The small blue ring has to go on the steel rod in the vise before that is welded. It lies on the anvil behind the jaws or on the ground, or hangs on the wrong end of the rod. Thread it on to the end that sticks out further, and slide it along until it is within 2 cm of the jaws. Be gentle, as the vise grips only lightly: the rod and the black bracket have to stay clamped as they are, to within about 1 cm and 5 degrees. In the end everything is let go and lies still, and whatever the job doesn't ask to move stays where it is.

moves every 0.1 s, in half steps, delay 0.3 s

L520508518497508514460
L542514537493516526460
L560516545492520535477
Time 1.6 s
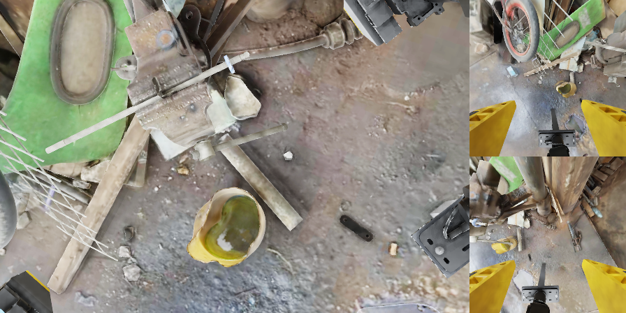C576 R513649319476590535581499558094 L397644226465585540579504561094

L557508538492514541495
L551506532492510546500
L545508532492508546500
L540510532493508548500
L538506532495508549500
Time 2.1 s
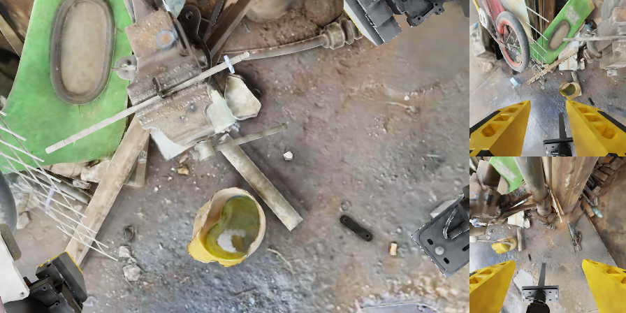C576 R513649319476590535581499558094 L408648235461581543587518546050

L539504534495508549500
L537502535497508548500
L537504539495508549500
L538512543493510550500
L541512546493510550500
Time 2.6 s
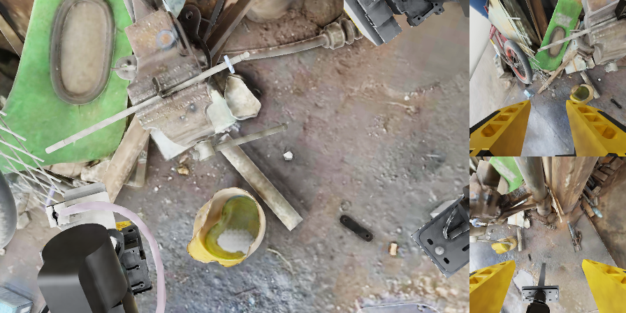C576 R513649319476590535581499558094 L424654247446569547584547527050

L541510544493512550500
L541508546492514552500
L543508546492516552500
L546508547490518553500
L548510546488518552500
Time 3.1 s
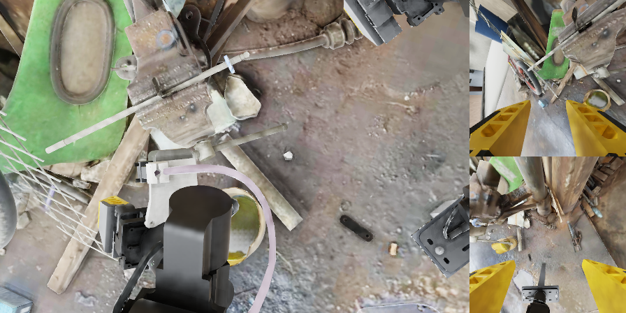C576 R513649319476590535581499558094 L437659258435554553570570514050

L548510546488518552500
L550512545486520553500
L549514543485520555500
L551514543483520556500
L551518543479520557500
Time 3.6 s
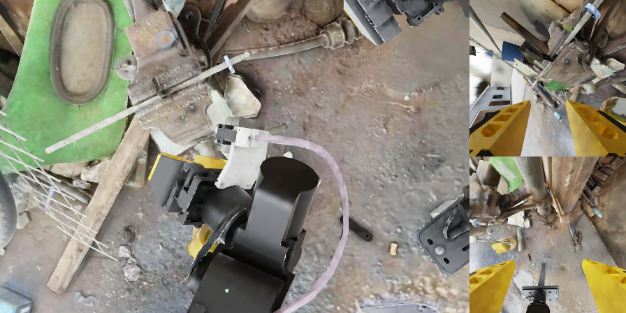C576 R513649319476590535581499558094 L450663270432537563549587502050

L550518541479518557500
L530514523479512547500
L524516519478510543500
L523510521484508536500
L526514524485510534500
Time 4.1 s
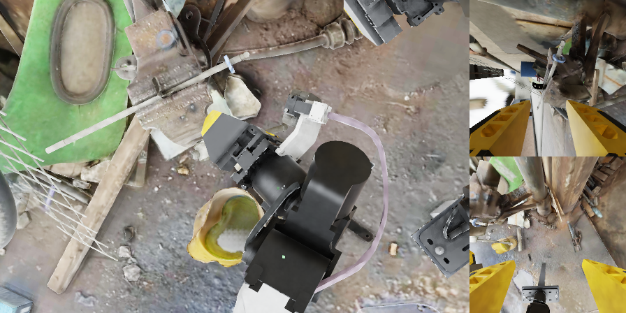C576 R513649319476590535581499558094 L462667281434520573523597494050

L518516514485506527500
L505516513486504520500
L498510516492502514500
L494508517495500508500
L494512517492500507500
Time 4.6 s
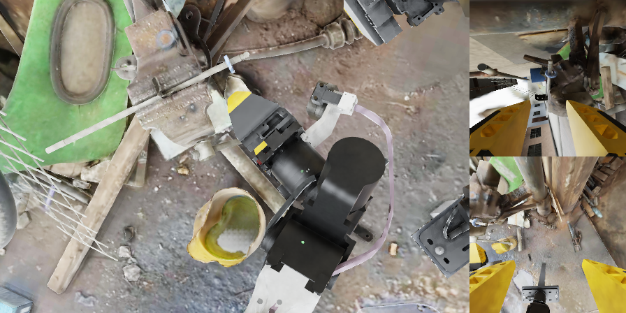C576 R513649319476590535581499558094 L467669286436513576505599487050

L491510521495500504500
L490502523
L491498527
L494494524
L497490520
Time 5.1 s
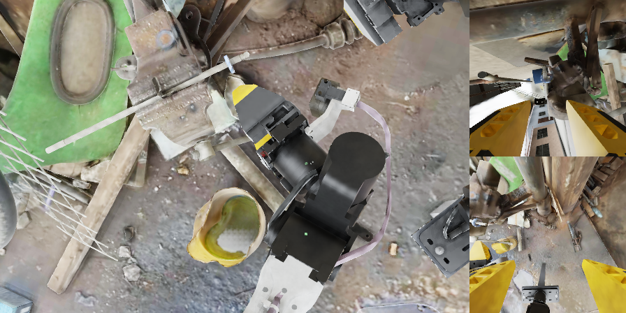C576 R513649319476590535581499558094 L467672288436513576499599483050

L500484517506500498500
L499482515507500495500
L499484515505500496500
L499484513505500496500
L499484513505500496500
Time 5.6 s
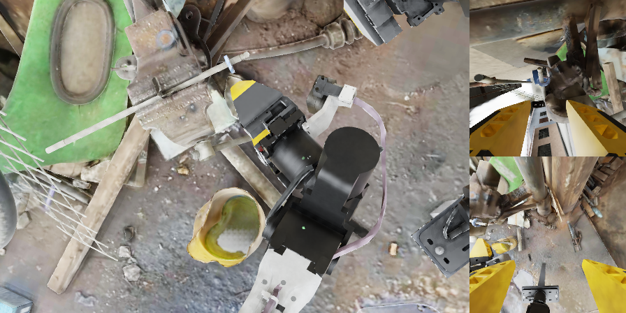C576 R513649319476590535581499558094 L466673289436513576498598481050

L499484513505500496500
L499484513505500496500
L499484513505500496500
L499486513
L499492509
L500498504
hold
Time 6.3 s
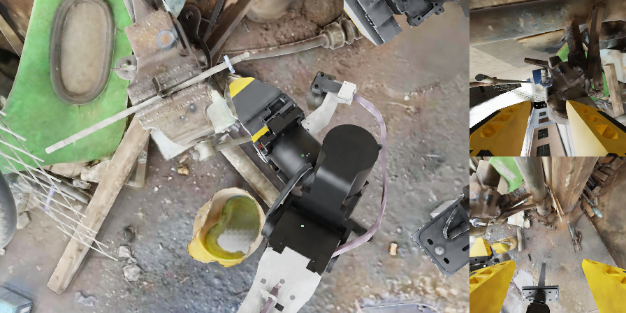C576 R513649319476590535581499558094 L466672290436513576499599483050

hold
L490502512
L481502524
L475504531
L478504532
L487502522
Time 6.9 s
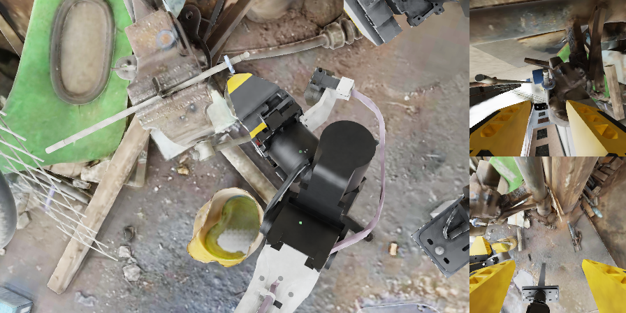C576 R513649319476590535581499558094 L465671292436513576500599484050

L493502520
L495500521
L495500519
L496500519
L498500518
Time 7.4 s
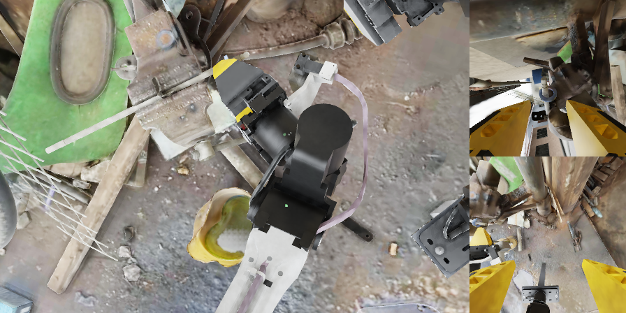C576 R513649319476590535581499558094 L460673297436513576500599483050

L501498515
L504498511
L509496507
L512496508
L516498507
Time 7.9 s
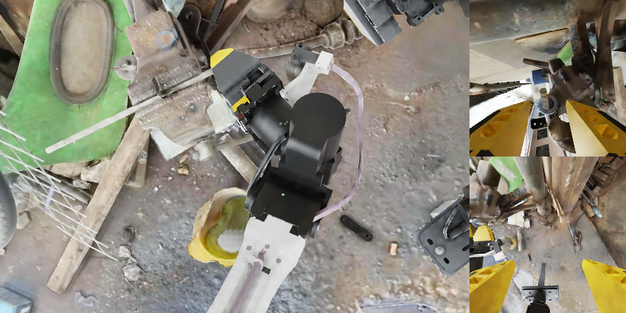C576 R513649319476590535581499558094 L459673300436513576500598483050

L514500503
L511502500
L507500497
L507500497
L507500497
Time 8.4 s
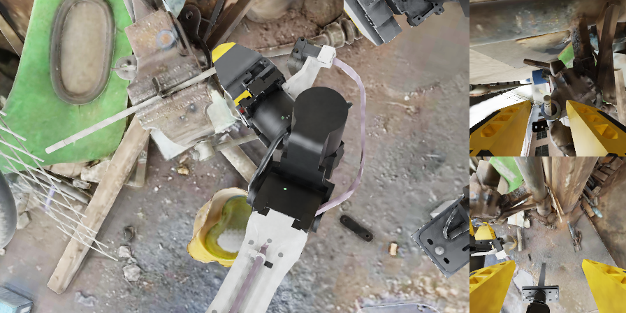C576 R513649319476590535581499558094 L460673302436513576500599484050

L507500497
L509500496
L506500498
L506500498
L506498498
L506498498
L506498498
L506498498
L506498498
L506498498
L504498499
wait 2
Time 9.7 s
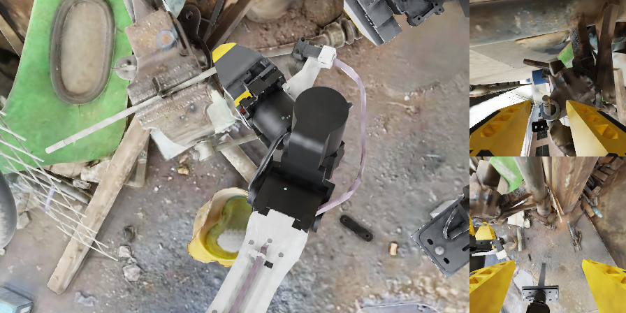C576 R513649319476590535581499558094 L460673302436513576500599483050

hold
L500500500500498500495
L500500500500498500495
L500500500502500499490
L500502500500500500490
L500504500500500500490
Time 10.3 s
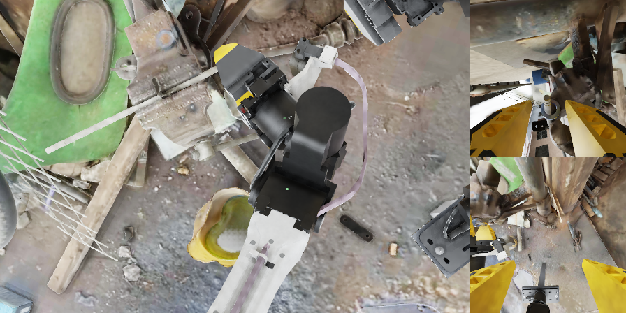C576 R513649319476590535581499558094 L461673301436513576500599483047

L500504500500500500490
L500504500500500500490
L500504500500500500490
L500502500500500500490
L500502500500500500490
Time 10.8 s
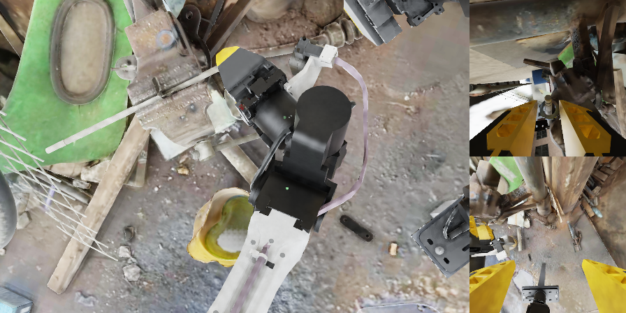C576 R513649319476590535581499558094 L461673302436513576500599484028

L500502500500500500495
L502502499500500500495
L500502500500500500495
L500502500500500500505
hold
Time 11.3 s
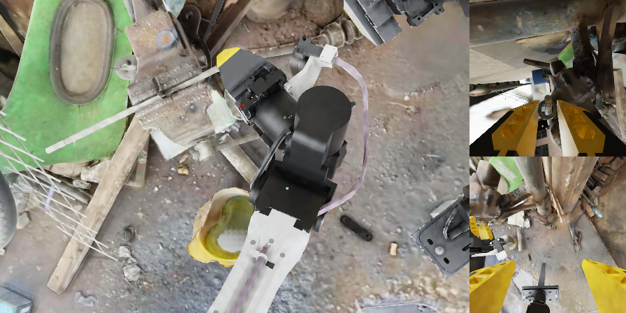C576 R513649319476590535581499558094 L461673302436513576500599484023

hold
L504502500
L507502502
L512500504
L513498506
L515498505
L515498505
L512498504
L511498506
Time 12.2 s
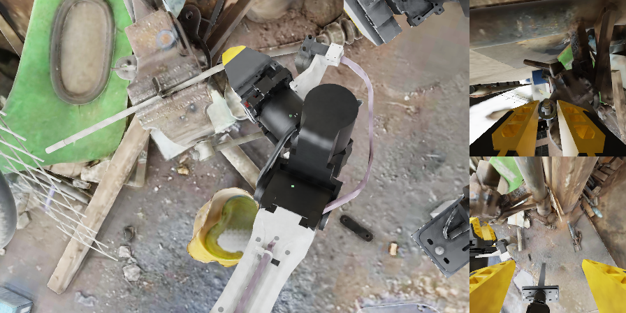C576 R513649319476590535581499558094 L462673302436513576500599484024

L513498506
L512500504
L512500504
L513500506
L511498506
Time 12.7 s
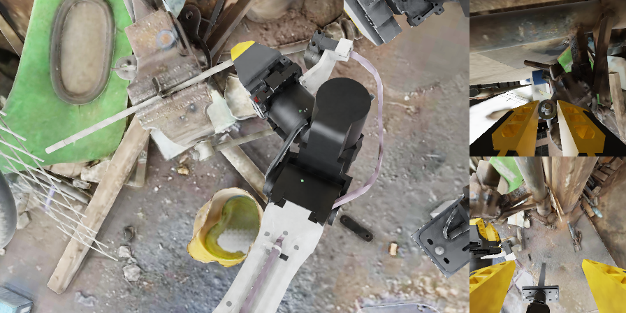C576 R513649319476590535581499558094 L466673304436513576500599484024

L513498506
L513498506
L512498504
L512500504
L512500504
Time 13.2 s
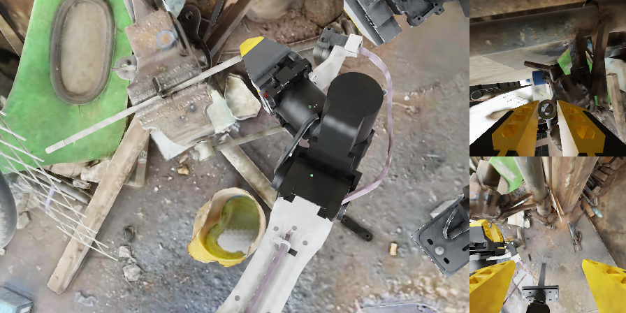C576 R513649319476590535581499558094 L468673305436513576500599484024

L512500504
L507500502
hold
hold
hold
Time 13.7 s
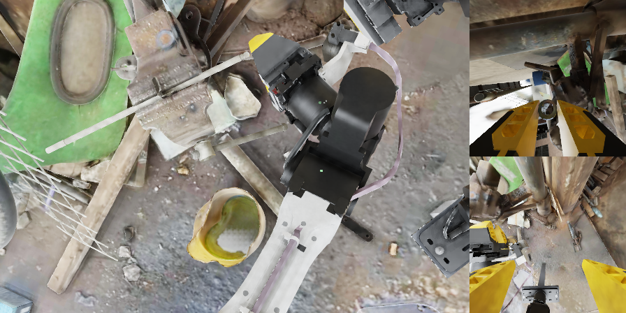C576 R513649319476590535581499558094 L471673306436513576500599484024

L514494475509496490500
L530490450517494478500
L528486451521494477500
L507474452528490466500
L479468450527484458500
L466464451529480448500
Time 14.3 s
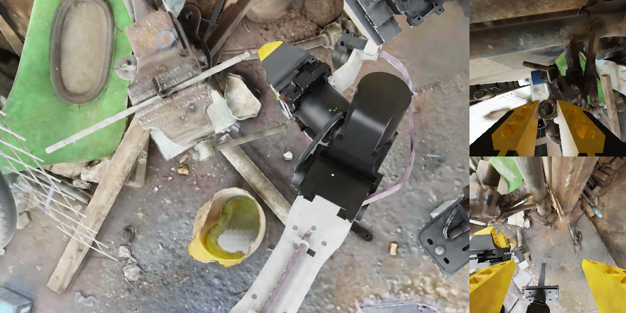C576 R513649319476590535581499558094 L475675303436514576503599484024

L465456458536478439500
L468450467541478433500
L470450471542480430500
L466454472540480431500
L463460471536478433500
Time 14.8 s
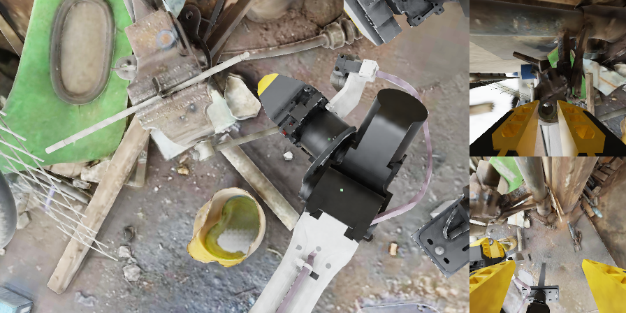C576 R513649319476590535581499558094 L474677293433524570523597489024

L461466472532478434500
L461468472531480435500
L459468471529480435500
L455472468525482437500
L452484465521482438500
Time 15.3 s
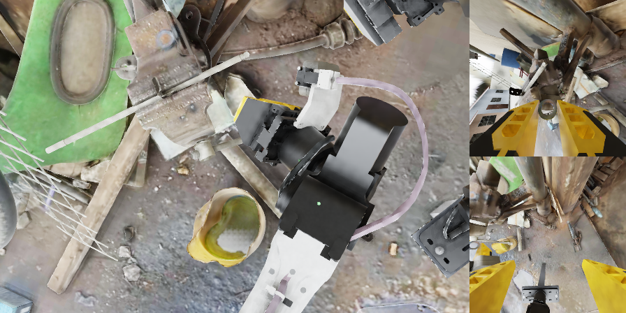C576 R513649319476590535581499558094 L468673287434536566555583509024

L449496462516482442500
L446504461515484443500
L447506463513486444500
L445504463513486444500
L446500465515486443500
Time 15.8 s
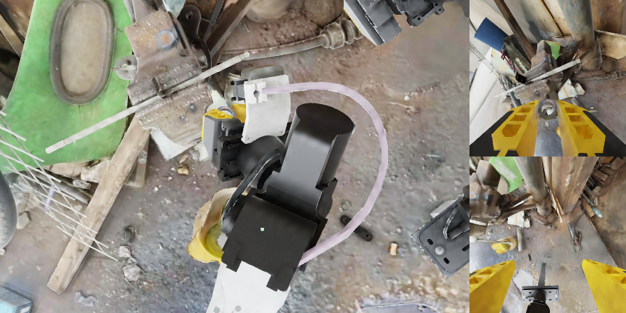C576 R513649319476590535581499558094 L460667283441549564578556529024

L447502467515488443500
L447502469515490443500
L450502470515490443500
L452502469515492443500
L456504470515492445500
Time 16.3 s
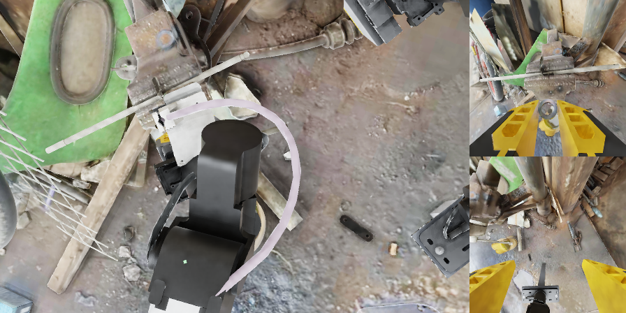C576 R513649319476590535581499558094 L447665278452561563587524543024

L457502472517492444500
L459502471517494444500
L459502471516494442500
L460502473517494444500
L462500474519496443500
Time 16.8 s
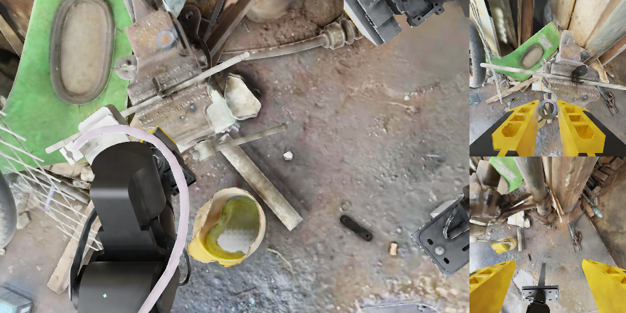C576 R513649319476590535581499558094 L432664274465569564583491555024

L462500474519496443500
L462498474521496443500
L463496476522496445500
L464498478522496445500
L463502482522498445500
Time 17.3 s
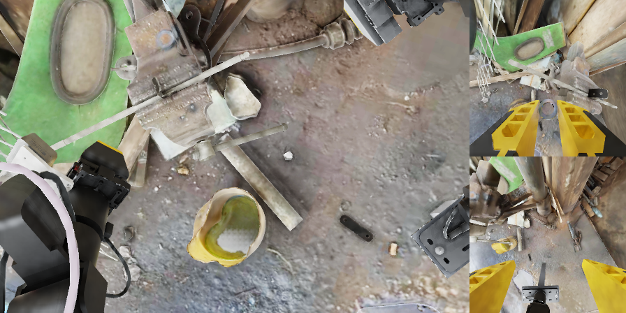C576 R513649319476590535581499558094 L417664270479571567567460563024

L460504485521498443500
L456502487521496443500
L455490489524496446500
L448486499523494448500
L441488508524492450500
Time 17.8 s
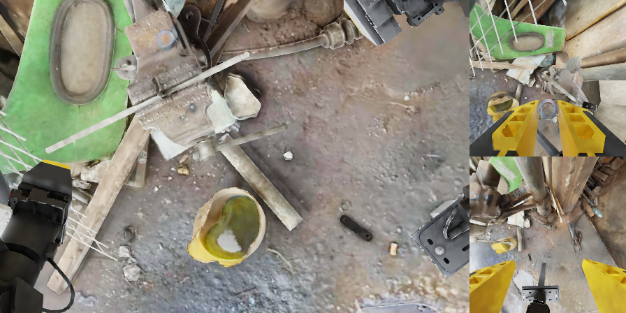C576 R513649319476590535581499558094 L403665265494568573542435564024

L464488507519498465500
L465500516514494469500
L462500523513492472500
L454506524509490473500
L479506519506484466500
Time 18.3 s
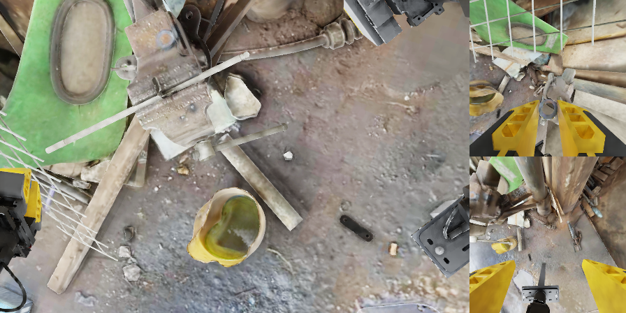C576 R513649319476590535581499558094 L390669265506563577513423562024

L505496518505482464500
L525484516507484467500
L535488512504488473500
L542494509502492478500
L534498500501496485500
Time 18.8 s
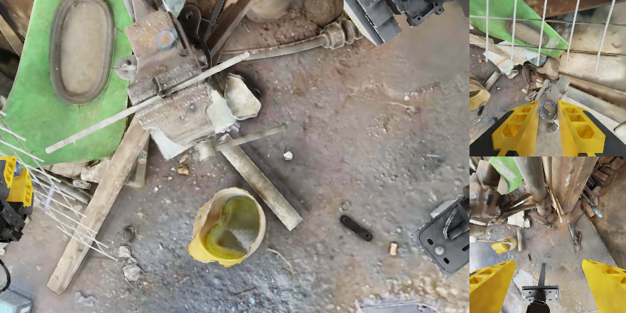C576 R513649319476590535581499558094 L383672269508561579491422561024

L530494495503498492500
L528490494
L532490494
L535488495
L533486496
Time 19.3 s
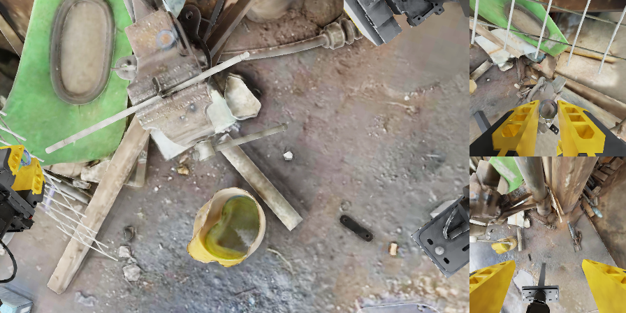C576 R513649319476590535581499558094 L387672272510560579479424561024

L527488492
L522488490
L517490487
L517488489
L517488489
